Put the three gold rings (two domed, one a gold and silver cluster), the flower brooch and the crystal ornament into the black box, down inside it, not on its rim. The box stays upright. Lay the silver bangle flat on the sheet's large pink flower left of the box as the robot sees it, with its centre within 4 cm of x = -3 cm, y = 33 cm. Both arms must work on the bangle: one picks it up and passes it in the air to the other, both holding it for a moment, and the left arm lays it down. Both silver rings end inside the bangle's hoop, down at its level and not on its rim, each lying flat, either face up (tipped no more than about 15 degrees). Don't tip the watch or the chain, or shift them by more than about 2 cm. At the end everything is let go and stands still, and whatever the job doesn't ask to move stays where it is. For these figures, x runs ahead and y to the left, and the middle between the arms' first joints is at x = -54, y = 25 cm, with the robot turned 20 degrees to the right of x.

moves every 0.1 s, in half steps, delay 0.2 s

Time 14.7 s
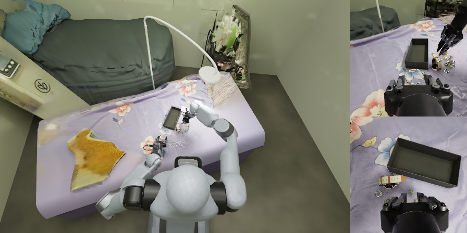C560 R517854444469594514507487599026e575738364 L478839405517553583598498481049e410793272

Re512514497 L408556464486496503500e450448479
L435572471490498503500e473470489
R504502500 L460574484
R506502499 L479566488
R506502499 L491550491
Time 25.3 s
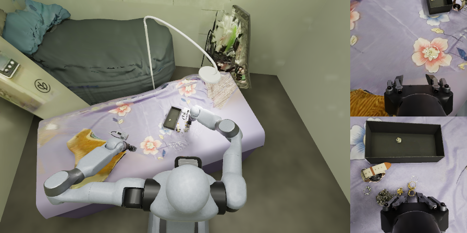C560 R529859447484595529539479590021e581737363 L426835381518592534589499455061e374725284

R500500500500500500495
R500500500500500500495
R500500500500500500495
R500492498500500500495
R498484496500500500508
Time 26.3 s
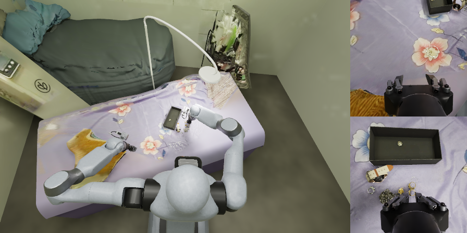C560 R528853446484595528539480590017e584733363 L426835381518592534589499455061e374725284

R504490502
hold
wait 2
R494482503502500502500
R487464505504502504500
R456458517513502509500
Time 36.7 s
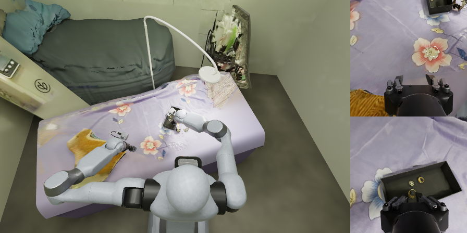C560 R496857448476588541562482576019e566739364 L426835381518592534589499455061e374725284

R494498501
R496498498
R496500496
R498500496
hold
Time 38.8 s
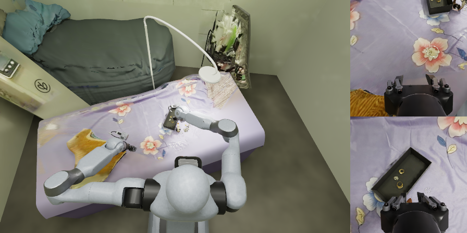C560 R508842444494592539596494528029e579738363 L426835381518592534589499455061e374725284

R538496498491550507500
R540500500491550507500
R540502498491548507500
R542504500491550507500
R540504500490550505500e503552488
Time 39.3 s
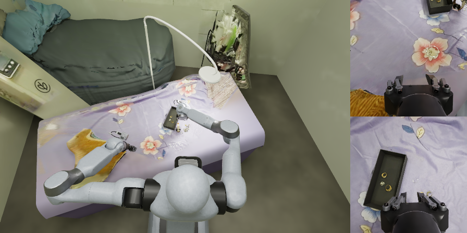C560 R518841442504595531599501484029e580741362 L426835381518592534589499455061e374725284

R538508498490550505500e498560484
R529516491489552511500
R527518493489550509500
R528520495489550507500
R523530493490546505500e473542489
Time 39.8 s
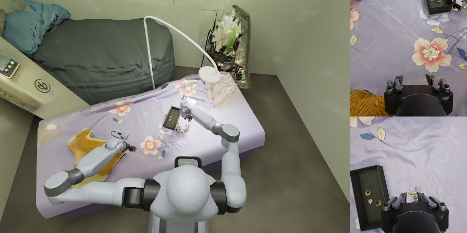C560 R529843441510598519581503442029e580750360 L426835381518592534589499455061e374725284

R519538494490544505500e470546487
R503546490491534507500
R501542494494526503500
R498526496498514502500
R498510498
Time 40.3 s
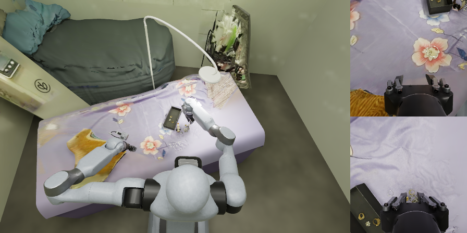C560 R534851439511599507555500417029e575757358 L426835381518592534589499455061e374725284

hold
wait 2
R500504502
R502506502
R502510502
R500514500
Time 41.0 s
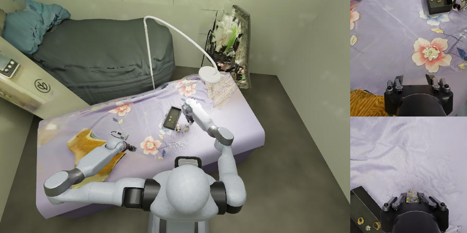C560 R534853439510599506552500414029e573759358 L426835381518592534589499455061e374725284

R498518498
R496520496e483518494
R496518496e483518494
R491516493
R494510497
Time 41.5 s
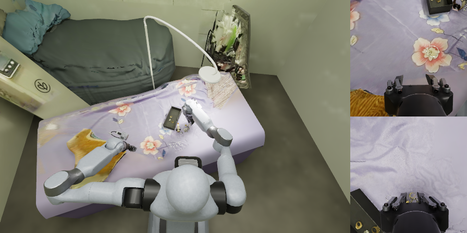C560 R535856439510599507552500415029e571760358 L426835381518592534589499455061e374725284

R496510496
R496506496
R498504498
hold
hold
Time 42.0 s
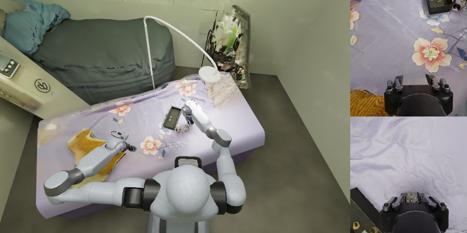C560 R534858439510599506552500414029e570761357 L426835381518592534589499455061e374725284

R496500498
R496500498
hold
R498504498500498500495
R498506498500498500495
R498504498500500500495
R498502500500500500495
R500502500500500500495
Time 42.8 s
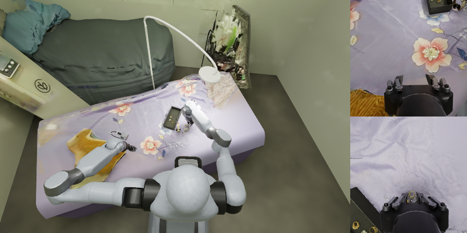C560 R534859438510599506552500415024e570762357 L426835381518592534589499455061e374725284

R500502500500500498495
R500500500500500498495
R500500498500500500495
R502500500500500500495
R502500500500500500495
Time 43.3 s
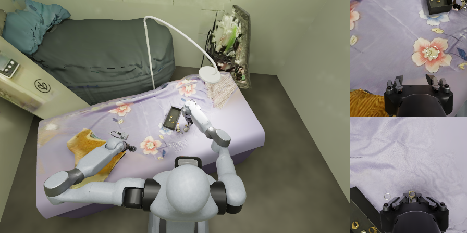C560 R533859438510599506552500415017e569762357 L426835381518592534589499455061e374725284

R502492500500500500495
R504484502500500500508
R506470503
R507456507
R505456510
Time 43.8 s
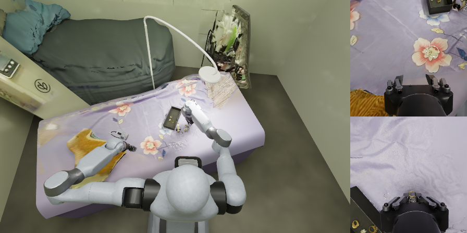C560 R534857438510599506553500415017e571761357 L426835381518592534589499455061e374725284

R505462508
R504478504
R502490502
hold
hold
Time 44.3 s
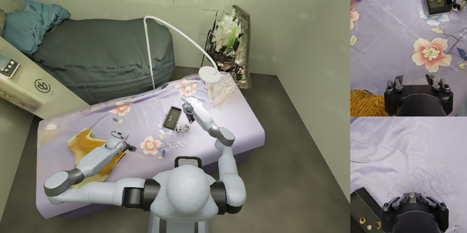C560 R535850439510599506553500415017e574759358 L426835381518592534589499455061e374725284

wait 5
R498490502502492498500
R496480502504484496500
R491474507509472493500
R485472510511462493500
R475476511513456491500
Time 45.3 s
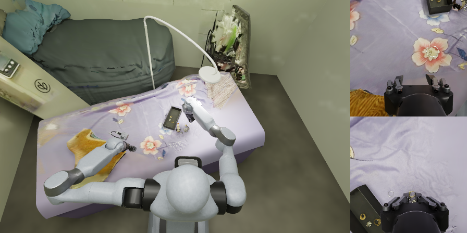C560 R535847440512599509559501419017e576758358 L426835381518592534589499455061e374725284

R469478515515452488500
R463486514515452488500
R465490516515452488500
R465494516513452489500e509480507
R465494516513452489500e509478507
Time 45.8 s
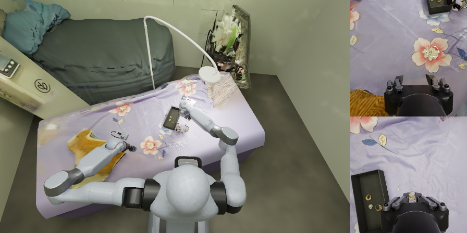C560 R527841444513595528588502453017e579755359 L426835381518592534589499455061e374725284

R468494518515452488500
R465498516515452488500
R463500514515452488500
R461502514513452489500
R463504516513454489500
